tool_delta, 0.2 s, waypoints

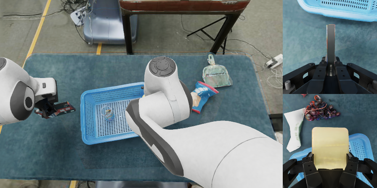R 42 682 256, -2 100 6, -16 6 -99, 57. L -398 687 241, -1 100 -1, 28 -1 -96, 7. Camera 853, -1 91 41, 100 1 0

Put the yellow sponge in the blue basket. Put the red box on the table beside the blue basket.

R455496507498507486460 L496492522501501502493
